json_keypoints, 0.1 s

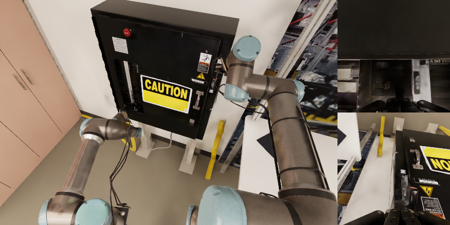R 589 -214 369, 65 -8 -76, 12 99 -1, 2. L 901 350 -215, 93 -32 -17, 32 95 0, 0. Camera -122 9 868, 66 4 -75, 9 -100 3
{"right": {"points": [510.8, -203.9, 460.4, 587.3, -224.6, 369.5, 589.8, -203.1, 369.4]}, "left": {"points": [788.9, 388.5, -194.7, 904.0, 359.8, -215.5, 897.5, 340.9, -215.5]}}

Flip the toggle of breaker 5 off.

{"right": {"points": [527.6, -195.7, 459.0, 605.2, -216.3, 369.2, 607.7, -196.4, 369.0]}, "left": {"points": [784.4, 376.4, -206.0, 899.4, 347.8, -226.9, 893.0, 328.9, -227.0]}}
